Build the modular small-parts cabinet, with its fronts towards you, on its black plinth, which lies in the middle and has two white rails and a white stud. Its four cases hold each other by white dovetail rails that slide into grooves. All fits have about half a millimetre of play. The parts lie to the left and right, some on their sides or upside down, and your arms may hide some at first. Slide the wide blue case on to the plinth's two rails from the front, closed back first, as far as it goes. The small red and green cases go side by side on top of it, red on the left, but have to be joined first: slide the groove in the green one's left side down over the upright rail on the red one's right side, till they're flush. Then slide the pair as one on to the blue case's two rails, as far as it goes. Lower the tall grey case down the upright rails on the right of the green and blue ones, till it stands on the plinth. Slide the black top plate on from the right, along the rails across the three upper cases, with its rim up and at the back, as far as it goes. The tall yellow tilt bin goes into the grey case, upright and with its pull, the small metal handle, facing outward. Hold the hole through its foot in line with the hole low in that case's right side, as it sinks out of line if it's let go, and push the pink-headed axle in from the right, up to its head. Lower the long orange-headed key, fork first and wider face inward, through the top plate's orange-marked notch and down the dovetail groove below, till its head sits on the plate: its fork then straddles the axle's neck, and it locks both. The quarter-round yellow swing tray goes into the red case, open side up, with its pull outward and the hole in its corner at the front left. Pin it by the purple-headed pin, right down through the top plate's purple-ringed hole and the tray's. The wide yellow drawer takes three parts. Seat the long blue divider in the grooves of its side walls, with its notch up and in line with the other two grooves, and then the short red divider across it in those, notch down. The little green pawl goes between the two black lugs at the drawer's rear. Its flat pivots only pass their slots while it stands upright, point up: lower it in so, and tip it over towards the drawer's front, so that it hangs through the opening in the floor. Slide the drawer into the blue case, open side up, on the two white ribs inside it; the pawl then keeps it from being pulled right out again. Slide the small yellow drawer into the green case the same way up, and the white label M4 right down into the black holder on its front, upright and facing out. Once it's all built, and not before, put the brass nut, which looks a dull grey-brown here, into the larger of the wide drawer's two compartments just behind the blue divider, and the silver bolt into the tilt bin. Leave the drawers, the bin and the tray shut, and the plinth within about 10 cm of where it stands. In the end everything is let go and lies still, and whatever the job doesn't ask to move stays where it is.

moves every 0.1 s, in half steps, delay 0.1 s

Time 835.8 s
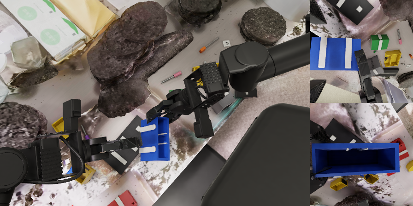C572 R497683295441577477422438494048e619617328 L487669277566571525573432500102e433599192

R456466494509484514490
R472480498506492508490
R477482498506494506490
R479482493504492507490
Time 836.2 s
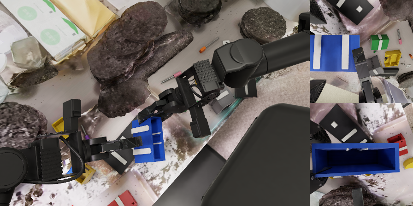C572 R491679294438575476426434485048e616619329 L487669277566571525573432500102e433599192

R476480496506492508490
R479486499504492507490
R483488497503494506490
R484488499503496506490
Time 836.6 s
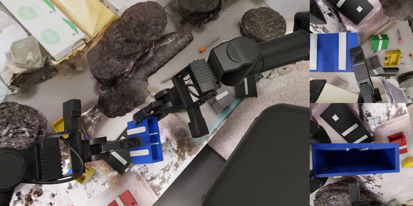C572 R488676293436573475430431479048e613620329 L487669277566571525573432500102e433599192

R484486496503494506490
R484486496503494506490
R484488499
R490494499
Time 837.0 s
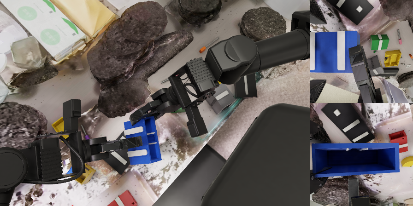C572 R485674292435571474433430475048e612620330 L487669277566571525573432500102e433599192

R496496499
hold
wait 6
L513514504499498499500
L526530508
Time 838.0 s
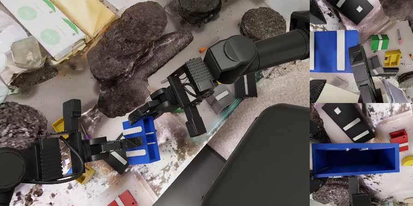C572 R485674292435571474433430475048e611621330 L487670278566571526573432500102e433600192

L531534505
L528528505
L523522505
L520520505
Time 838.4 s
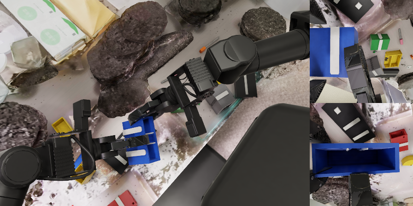C572 R485674292435571474433430475048e611621330 L492676279566570525573431501102e434603194

L516518504
L510510501
L507510501
L509510503
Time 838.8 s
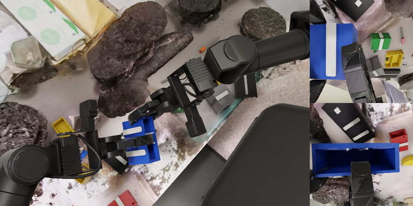C572 R485674292435571474433430475048e611621330 L494678280566570525573431500102e434605195

L511514503
L510514504
L509510503
L504506501499500499460
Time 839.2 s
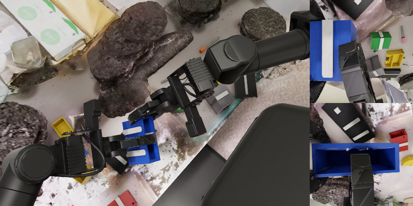C572 R485674292435571474433430475048e611621330 L497680280567570525573431500102e435606196

L500504500499500499460
L500504500500500500460
L501502499500500500460
L501502499500500500460
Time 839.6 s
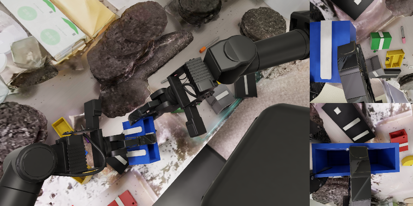C572 R485674292435571474433430475048e611621330 L497680281567570525572431500088e435606196

L500502500500500500460
hold
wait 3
R500500500500500500515
R500500500500500500515
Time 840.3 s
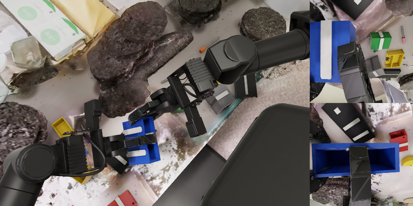C572 R485674292435571474433430475048e611621330 L497680281567570525572431500088e435606196

R500500500500500500513
R501504504501500499506
R501504504
hold
